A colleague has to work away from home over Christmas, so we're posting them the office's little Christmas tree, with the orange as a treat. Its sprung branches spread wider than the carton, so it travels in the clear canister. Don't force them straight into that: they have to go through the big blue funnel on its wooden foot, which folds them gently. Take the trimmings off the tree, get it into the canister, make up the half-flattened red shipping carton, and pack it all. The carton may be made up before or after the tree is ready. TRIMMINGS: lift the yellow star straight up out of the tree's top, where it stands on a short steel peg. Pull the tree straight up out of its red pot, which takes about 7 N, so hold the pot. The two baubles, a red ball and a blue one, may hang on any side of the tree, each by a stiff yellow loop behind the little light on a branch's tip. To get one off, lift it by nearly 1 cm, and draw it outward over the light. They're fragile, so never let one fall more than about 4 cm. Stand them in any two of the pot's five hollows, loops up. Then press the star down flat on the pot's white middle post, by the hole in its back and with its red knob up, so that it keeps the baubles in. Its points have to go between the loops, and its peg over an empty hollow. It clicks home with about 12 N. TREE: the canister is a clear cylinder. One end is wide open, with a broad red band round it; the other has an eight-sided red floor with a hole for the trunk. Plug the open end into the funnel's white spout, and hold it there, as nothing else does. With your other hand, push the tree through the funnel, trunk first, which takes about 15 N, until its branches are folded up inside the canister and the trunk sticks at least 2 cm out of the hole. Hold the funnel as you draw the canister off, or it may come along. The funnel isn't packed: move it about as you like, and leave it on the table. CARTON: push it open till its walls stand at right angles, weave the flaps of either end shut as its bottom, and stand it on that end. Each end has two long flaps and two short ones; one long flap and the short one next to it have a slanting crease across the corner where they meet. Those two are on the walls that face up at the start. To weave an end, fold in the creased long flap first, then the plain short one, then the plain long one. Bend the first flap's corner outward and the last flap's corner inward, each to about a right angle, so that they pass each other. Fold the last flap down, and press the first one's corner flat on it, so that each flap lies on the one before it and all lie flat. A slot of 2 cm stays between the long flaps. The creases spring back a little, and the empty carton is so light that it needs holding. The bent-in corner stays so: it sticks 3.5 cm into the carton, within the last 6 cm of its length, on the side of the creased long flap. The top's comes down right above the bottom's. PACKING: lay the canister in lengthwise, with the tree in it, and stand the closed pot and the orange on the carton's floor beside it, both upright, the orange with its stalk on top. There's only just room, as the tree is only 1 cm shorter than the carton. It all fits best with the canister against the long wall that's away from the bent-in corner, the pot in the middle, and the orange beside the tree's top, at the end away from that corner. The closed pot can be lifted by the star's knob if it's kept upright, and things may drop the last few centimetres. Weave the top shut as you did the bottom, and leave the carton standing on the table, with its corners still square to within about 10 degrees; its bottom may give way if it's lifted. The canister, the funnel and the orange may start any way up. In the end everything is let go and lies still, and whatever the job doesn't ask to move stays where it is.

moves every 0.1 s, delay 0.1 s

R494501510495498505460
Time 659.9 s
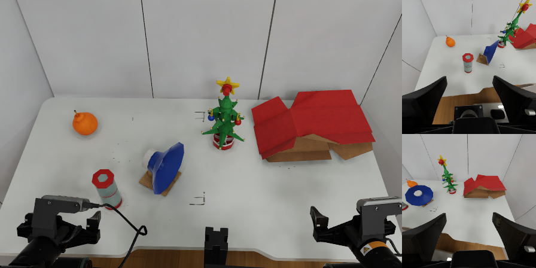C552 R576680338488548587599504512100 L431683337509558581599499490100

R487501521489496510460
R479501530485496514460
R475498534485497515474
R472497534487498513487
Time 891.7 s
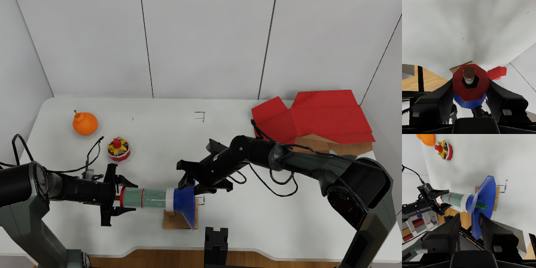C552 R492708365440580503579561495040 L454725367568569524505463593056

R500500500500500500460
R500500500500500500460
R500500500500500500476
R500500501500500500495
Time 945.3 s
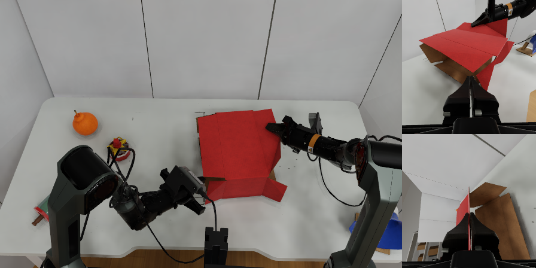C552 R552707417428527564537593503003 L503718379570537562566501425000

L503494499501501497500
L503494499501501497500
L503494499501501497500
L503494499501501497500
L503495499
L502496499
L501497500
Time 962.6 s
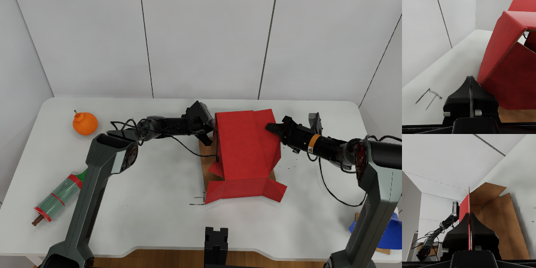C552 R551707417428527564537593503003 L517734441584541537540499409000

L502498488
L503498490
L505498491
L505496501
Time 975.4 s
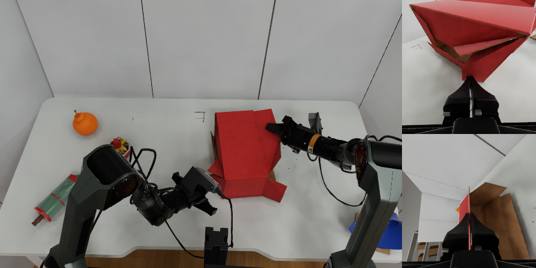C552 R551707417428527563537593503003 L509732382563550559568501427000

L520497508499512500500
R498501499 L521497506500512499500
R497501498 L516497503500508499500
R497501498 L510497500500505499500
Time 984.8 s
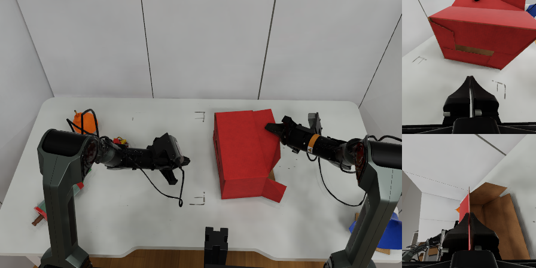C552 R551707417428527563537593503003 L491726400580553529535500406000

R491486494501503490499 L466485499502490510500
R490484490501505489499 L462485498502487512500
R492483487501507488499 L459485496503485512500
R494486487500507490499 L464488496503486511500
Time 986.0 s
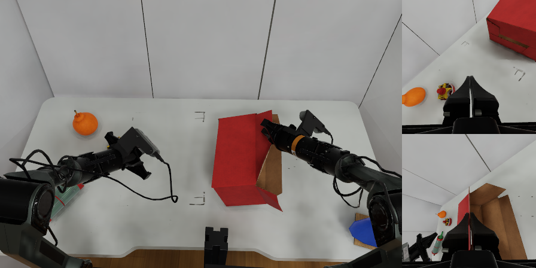C552 R547696405457550575570571493003 L461709398543561566569526432000

R479488498498506484499 L460499493494477506500
R475489502498504484499 L462505494487478504500
R472491505498502483499 L465507495484480503500
R471494506497501484499 L468503499484484501500
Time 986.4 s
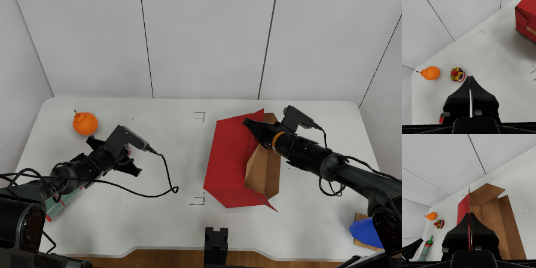C552 R539692404474560576583554486003 L446707397518568572584528453000

R481497504498501490499 L479498499486492497500
R481498503498500490499 L480495501484494493500
R479499503498499490499 L479489503485498490500
R475499504498498488499 L474483503486499488500
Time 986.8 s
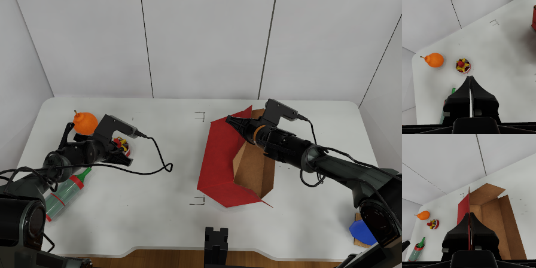C552 R532691405481564574589544485003 L439706398511576564589521460000

R479500503499498490499 L478483502490502489500
R477501502499497490499 L481483499493503490500
R474502502499495489499 L481483498495503492500
R470503501499493487499 L490489496496503494500
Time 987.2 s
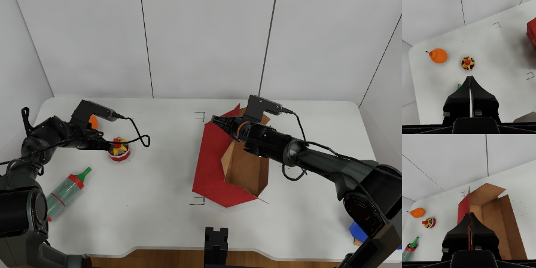C552 R524691406487567573594532487003 L428699401519581556592506461000

R469504500499492487499 L498495496497503496500
R470505498499492487499 L504500496498503498500
R470506497499492487499 L505502496498502498500
R470507496499492487499 L505501497498502498500
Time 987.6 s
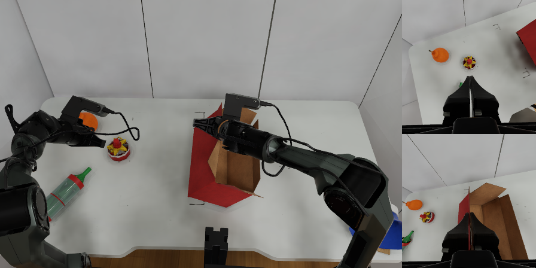C552 R513692407488569571598521496003 L425696401521581554592502461000

R471508494500491488499 L505501497498502498500
R471508492500491488499 L506501497498502498500
R472509491500491488499 L505501497
R472510490501491487499 L505501497
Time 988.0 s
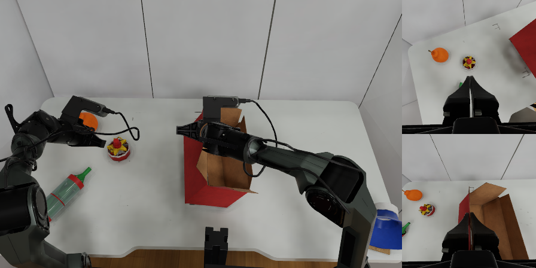C552 R503693405489570570599509507003 L425696401521581554592502461000

R473510488501492487499 L505501497
R474511487501492487499 L505501497
R475510487502492488499 L505501497
R474507487503492489499 L505501497
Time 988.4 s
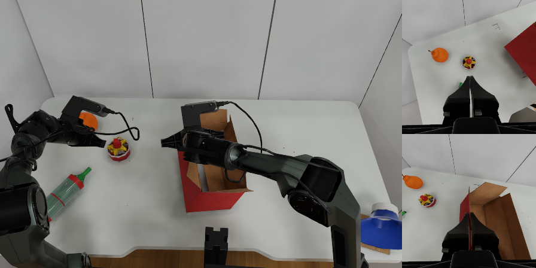C552 R495697402491572569599498516003 L425696401521581554592502461000

R474505487504492489499 L504501498
R474505486505492489499 L502500499
R475505486505493489499
R480502489505495492499
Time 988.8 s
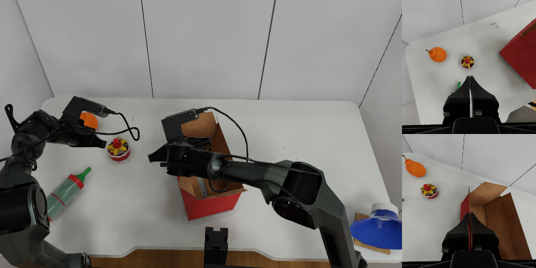C552 R486701397493572569595485525003 L426697400523582553591500460000

R486500492504496494499
R489498494504498495499
R489498495504498496499
R489498495504498496499
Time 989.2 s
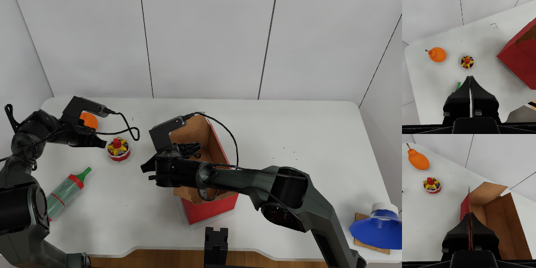C552 R481705394496570571592475531003 L426697400523582552591500459000

R489498495504498496499
R492496496503499497499
R493496496503500497499
R493496497504500497499
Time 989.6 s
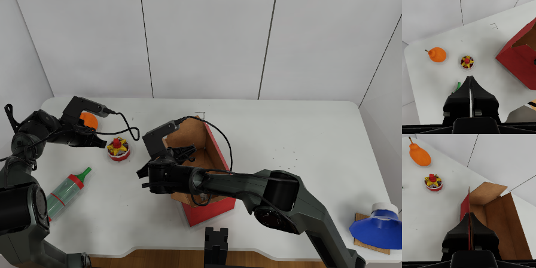C552 R479706392497569572590470532003 L426697400523582552591500459000

R493496497504500497499
R493497497504500497499
R493497497503500496499
R493497497503500497499
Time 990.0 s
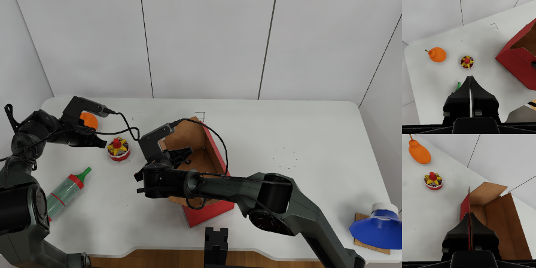C552 R477708391500568573588466532003 L426697400523582552591500459000

R495497498503500498499
R497496498
R497496498
R497497499
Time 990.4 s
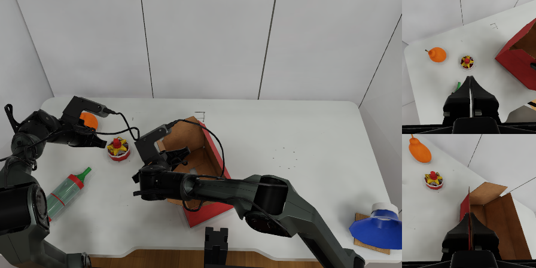C552 R476708391501567574587463532003 L426697400523582552591500459000

R498497499
R498497499
R498497499
R498497499
R498497499
R498497499
R498497500
R499498500
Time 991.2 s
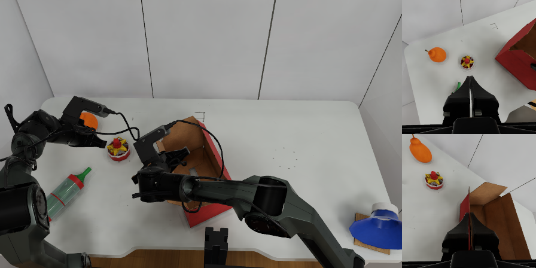C552 R476707391502566575586462532003 L426697400523582552591500459000

R499498500
R499498501
R499498500
R499498500
R499498500
R499498501
R499498501
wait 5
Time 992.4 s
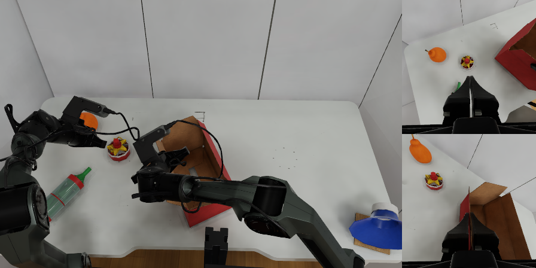C552 R476707391502566575587462532003 L426697400523582552591500459000

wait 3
R500502500
R500503500
R500504500500500500529
R500503500500500500529
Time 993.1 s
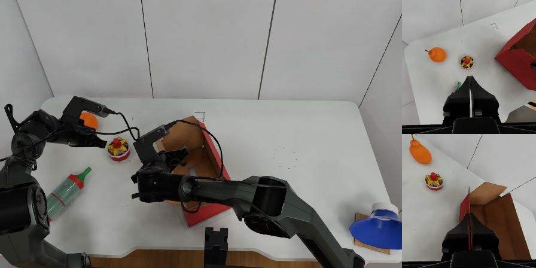C552 R475707391502566575587462531007 L426697400523582552591500459000

R500503499500500500519
R500503499
R500503499
R500504499
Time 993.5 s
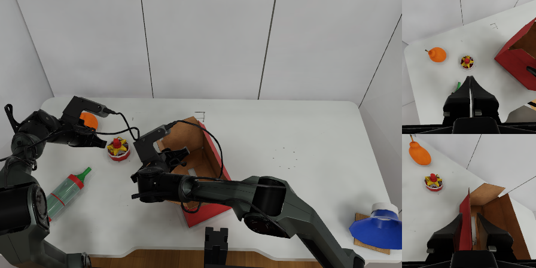C552 R475707391502565576588463530030 L426697400523582552591500459000

R500504498
R500503498
R500503499
R501497490
R502491482
R504486477
R506483475
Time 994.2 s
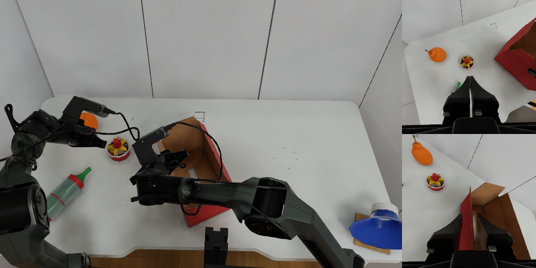C552 R475706388501565576587463531030 L426697400523582552591500459000

R508477484497501507471
R509472491496503514471
R511477497493505518485 L516500498501506500500
R512484500492505520500 L531499496501512500500
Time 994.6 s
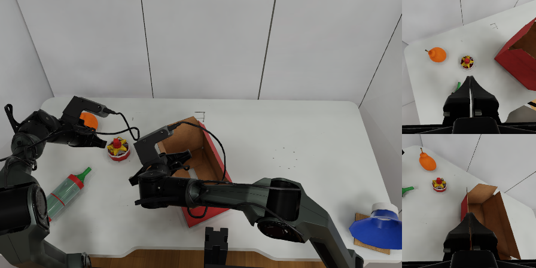C552 R476697383497566575591470530000 L426697400524582552591500459000

R511495502493504514500 L530499495501512500500
R513502502492505513500 L534498492502513500500
R516507502491507514500 L539496491502515500500
R513507500492506512500 L533496491502513500500
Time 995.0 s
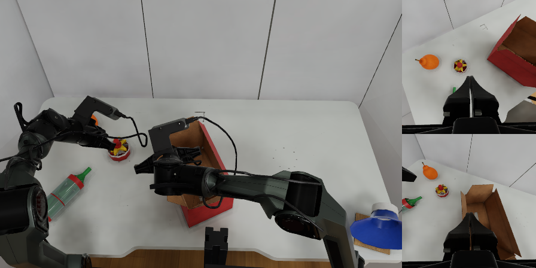C552 R480693385491569572596486526000 L434696400529581551586501449000

R515509501491507513500 L535495491503515500500
R517511502490508514500 L538493490504517499500
R514510501492506512500 L532494491503514499500
R516512502491508512500 L534494490503515499500
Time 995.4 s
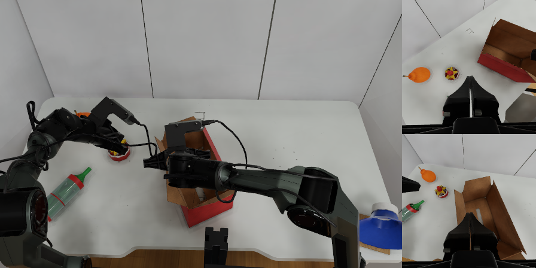C552 R485696386486573567599504517000 L447694398539579547574503433000

R519515502490509513500 L538493490504517499500
R515512500492507511500 L531493492503514499500
R517514501491509511500 L533494493504516499500
R519516502490511513500 L538496493503518499500
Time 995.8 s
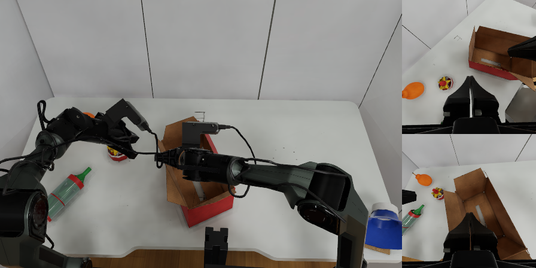C552 R490699387483576563599516507000 L457693396546577544564505423000

R515513501492509510500 L531498494502514499500
R517514502492510510500 L531503494501514499500
R518513502492510510500 L531506495500514499500
R517513501493509510500 L531507496500514499500
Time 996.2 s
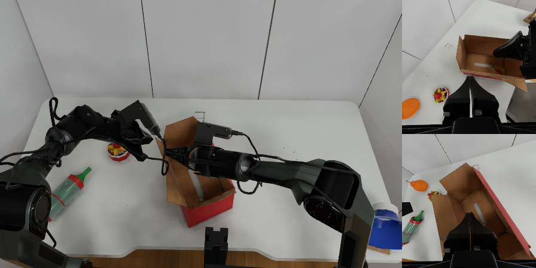C552 R496704388482579558596527492000 L468692394555575536549506413000

R517511501493509509500 L526509496499512499500
R515509501494508508500 L520510497498509499500
R513507500495507507500 L515511498497507499500
R511506499496506506500 L513510498497506500500
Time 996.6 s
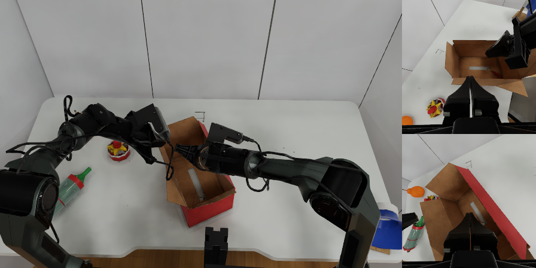C552 R501707389481581555592535481000 L476696394559575528538505408000

R509504499497504505500 L510506498498505500500
R506503498498502503500 L508506497499504500500
R503502498498501502500 L507506497498503500500
R502501497 L507507498498503500500
